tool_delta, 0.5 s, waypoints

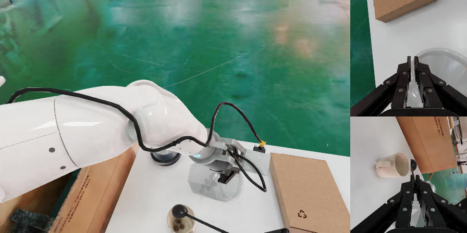R 76 521 86, -83 44 33, -25 -83 49, 3. L 119 585 281, 43 88 21, -30 36 -88, 6. Camera 729, -8 76 64, 99 11 0

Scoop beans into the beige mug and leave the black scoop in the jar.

R477507400507490483497 L500500500500500500494
